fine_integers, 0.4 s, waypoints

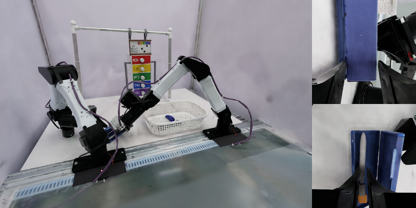R 145 227 26, 4 73 -68, 58 54 61, 10. L 164 283 49, -7 -96 -25, -25 -23 94, 50. Camera -499 243 456, 86 -30 -40, -33 -94 0
14495,22690,2568,-8490,-25673,-11411,953,16420,28288,4855,18074,-2816,1127,5000

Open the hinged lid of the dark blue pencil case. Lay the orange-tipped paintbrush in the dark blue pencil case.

15496,23163,2546,-8496,-25519,-11427,792,16475,28326,4819,18102,-2879,1212,4758
